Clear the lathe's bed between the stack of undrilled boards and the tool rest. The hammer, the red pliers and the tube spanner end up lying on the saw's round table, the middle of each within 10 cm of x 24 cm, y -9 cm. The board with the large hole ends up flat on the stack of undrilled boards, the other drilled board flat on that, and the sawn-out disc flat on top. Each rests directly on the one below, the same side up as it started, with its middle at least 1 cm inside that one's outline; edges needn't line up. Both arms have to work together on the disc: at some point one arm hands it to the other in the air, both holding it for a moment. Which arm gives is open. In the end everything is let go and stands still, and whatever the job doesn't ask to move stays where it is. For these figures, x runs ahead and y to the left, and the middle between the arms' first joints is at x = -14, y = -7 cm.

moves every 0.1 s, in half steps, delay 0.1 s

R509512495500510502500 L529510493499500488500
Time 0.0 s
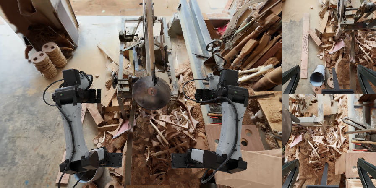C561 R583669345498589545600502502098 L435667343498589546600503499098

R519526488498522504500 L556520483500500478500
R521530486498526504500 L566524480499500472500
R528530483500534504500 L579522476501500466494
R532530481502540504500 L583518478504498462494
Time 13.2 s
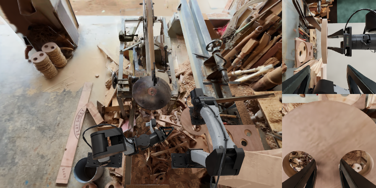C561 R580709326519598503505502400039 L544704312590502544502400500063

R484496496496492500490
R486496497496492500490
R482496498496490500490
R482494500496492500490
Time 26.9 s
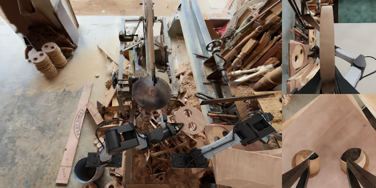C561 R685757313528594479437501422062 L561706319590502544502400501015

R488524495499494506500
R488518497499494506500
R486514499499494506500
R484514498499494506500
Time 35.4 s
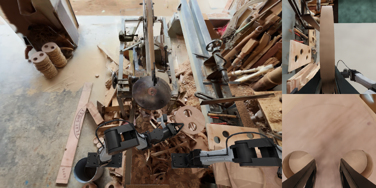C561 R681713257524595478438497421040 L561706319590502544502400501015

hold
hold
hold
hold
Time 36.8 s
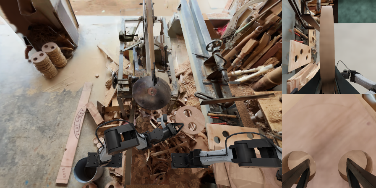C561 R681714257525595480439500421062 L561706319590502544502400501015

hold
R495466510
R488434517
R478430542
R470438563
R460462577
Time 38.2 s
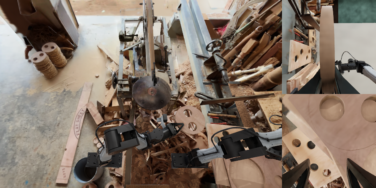C561 R668703283527594481442500419062 L561706319590502544502400501015

R469508551500508500500
R466508559500508500500
R464508561500510500500
R469506545498510502500
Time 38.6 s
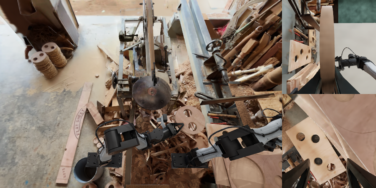C561 R663704293528594481442501419062 L561706319590502544502400501015

R465512555500508502500
R462516557498510502500
R468514543498510502500
R463524551498512502500
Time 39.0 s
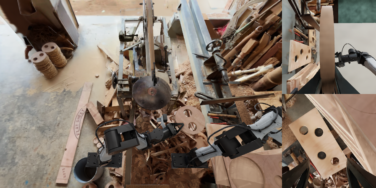C561 R659704302528594482441502419062 L561706319590502544502400501015

R461536548498516504500
R464540541498516504500
R462556542497518506500
R464572539497522506500
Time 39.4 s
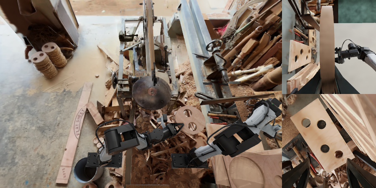C561 R653707311528594482439503421062 L561706319590502544502400501015

R464582539497522506500
R468592535500524504500
R473596526502526502500
R482586518502526502500
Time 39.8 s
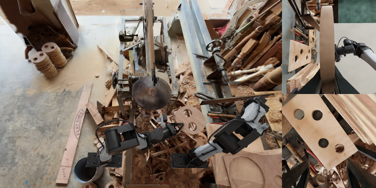C561 R647717315523595480433501426062 L561706319590502544502400501015

R482590516502526502500
R482592518504526502500
R478594516504524504500
R480586516504522504500
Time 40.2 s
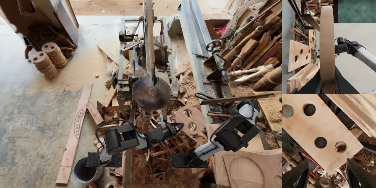C561 R644729316521595478425501433062 L561706319590502544502400501015

R482574516504520504500
R482564516504516504500
R483558512504514504500
R483552510501512506500
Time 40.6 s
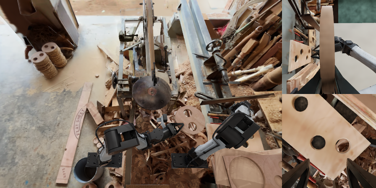C561 R642738317519596478420502440062 L561706319590502544502400501015

R481546508501510506500
R481542506501508506500
R480542504499508508500
R480542504499508508500
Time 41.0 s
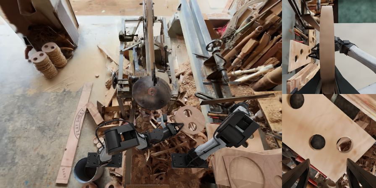C561 R642741318519596479418504443062 L561706319590502544502400501015

R480542504499508508500
R480536502497506510500
R480530502497504510500
R482526502497502508500
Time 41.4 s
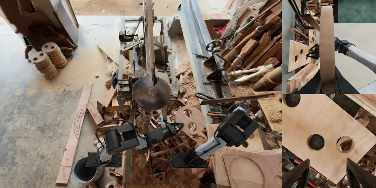C561 R641744318518596479417504445062 L561706319590502544502400501015

R484522502497502508500
R484522502497502508500
R482522500497502510500
R484520498497502508500
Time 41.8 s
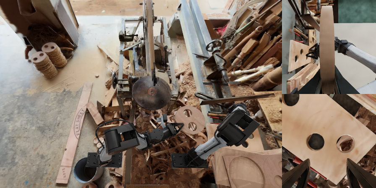C561 R641745319518596479417503445062 L561706319590502544502400501015

R488512499497502506500
R492504497
R496502498
R496500496
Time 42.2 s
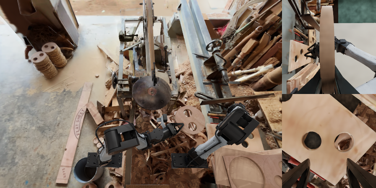C561 R639747319515596478416501446062 L561706319590502544502400501015

R498500496
R498500496
hold
hold
hold
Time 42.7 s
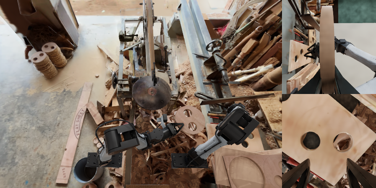C561 R639747319515596478416500446062 L561706319590502544502400501015

R507526493500502500500
R512548485500504500500
R516562483500506498500
R517546490502504496500
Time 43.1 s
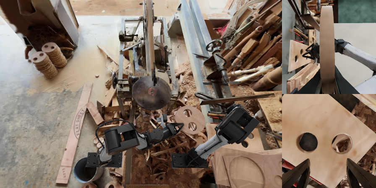C561 R638751317512596476416497447062 L561706319590502544502400501015

R522534498507504493505
R526528503507502493505
R522530498505502494500
R518530496505502494500
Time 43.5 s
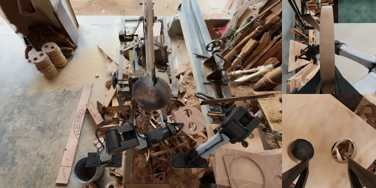C561 R640757315512596476414498449066 L561706319590502544502400501015

R516524498505502494500
R516520498505500494500
R518520500
R516520498502500496500
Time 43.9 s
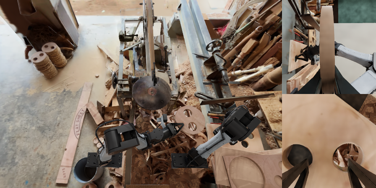C561 R640761314512596476413499450066 L561706319590502544502400501015

R514520497
R512514497
R512506499
R512502499
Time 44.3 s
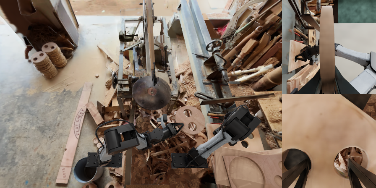C561 R641764314512596476413498451066 L561706319590502544502400501015

R510502501
R510502499
R510502499
R508502499
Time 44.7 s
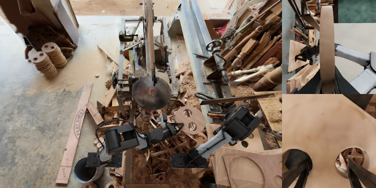C561 R642764314513596476413499451066 L561706319590502544502400501015

R506500501
R502500500
hold
hold
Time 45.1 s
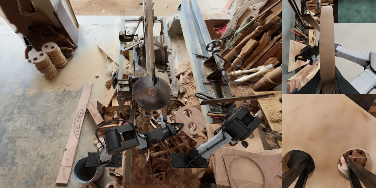C561 R642764314513596477413500450066 L561706319590502544502400501015

R500500500500502500460
R500500500500502500460
R500500498500502500460
R498502504502502502462
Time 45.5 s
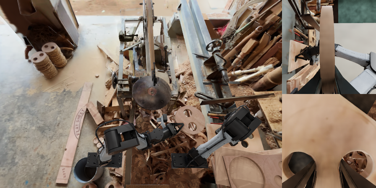C561 R643764313514596476414500450039 L561706319590502544502400501015

R498502504502502502462
R498502504502502502462
R497458508
R497414512
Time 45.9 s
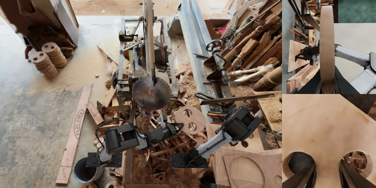C561 R643764313514596476414500450039 L561706319590502544502400501015

R495384532
R499362550
R509386547503502490490
R515418532503502486490
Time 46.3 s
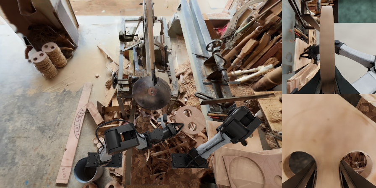C561 R640754317507597476414494450038 L561706319590502544502400501015

R513444507499504486490
R515454495497504488490
R520456500499504486490
R526456505502502482490
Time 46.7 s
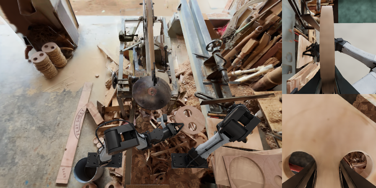C561 R638751319506597476414493450038 L561705319590502544502400501015

R527458507502502482490
R527466507502500484490
R524480502499500488490
R512494497497500494490
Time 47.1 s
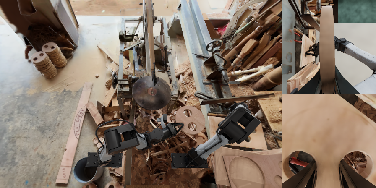C561 R641746320511597478413498451038 L561705319590502544502400501015

R504502496
R500504498
R500504498
R500504500
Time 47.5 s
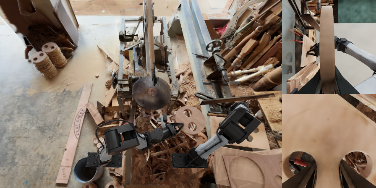C561 R642745320513596477413500451038 L561705319590502544502400501015

R500504500
R500504500
R500504500
R500504500
R500504502
R500504500
R501474512
R502442522
R501418528
R495408528
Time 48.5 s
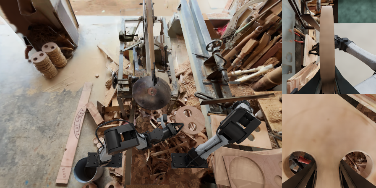C561 R643740322513596477413500451038 L561705319590502544502400501015

R486406517
R482402504
R482398496
R483394492
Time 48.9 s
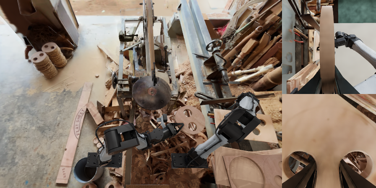C561 R645728327514596477413501451038 L561705319590502544502400501015

R481394490
R479396490
R479392472
R476388457500498502490
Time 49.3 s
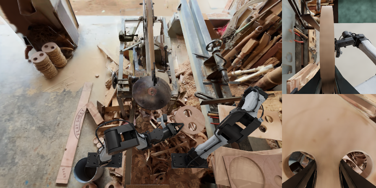C561 R645714328514596477413501451038 L561705319590502544502400501015

R475406429500496502490
R477428407498494504490
R482454416498494504490
R482482416495492506490
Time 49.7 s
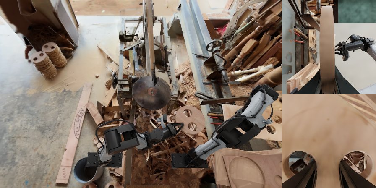C561 R644700320515596479413503452038 L561705319590502544502400501015

R482500418495488506490
R484506412498486504490
R493500411502486500490
R500494434504488496490
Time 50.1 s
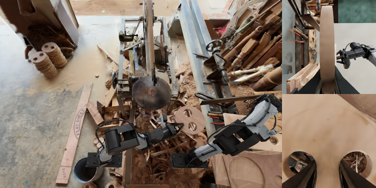C561 R641700305511596475413497450038 L561705319590502544502400501015

R504496438505486494490
R504502436505486494490
R503504450504486496490
R503502444504488496490
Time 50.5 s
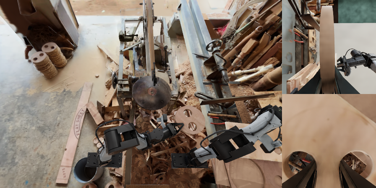C561 R640700293512596475414497449038 L561705319590502544502400501015

R504502440504486496490
R505504432507484495490
R505504428507486495490
R506502434507484493490
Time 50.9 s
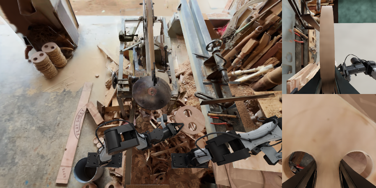C561 R639700280510596474415495448038 L561705319590502544502400501015

R510504443507482493490
R513504445509482493490
R515506445509482491490
R519514452511482489490
